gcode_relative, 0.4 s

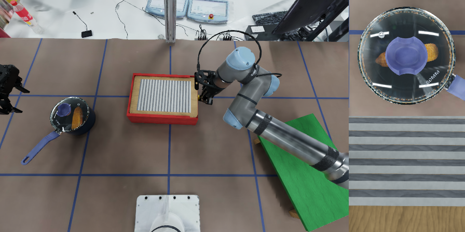R 556 -163 73, 3 26 -96, 100 -5 2, 11. L 456 530 238, 0 0 -100, -100 0 0, 76. Camera 188 -20 788, 36 -1 -93, 0 -100 1

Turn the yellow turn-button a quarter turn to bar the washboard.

T1 G91 G1 X-0.2 Y-0.3 Z0.2 A-0.3 B0.0 C0.0 S29.6
T2 G91 G1 X0.0 Y0.0 Z0.0 A0.0 B0.0 C0.0 S76.3
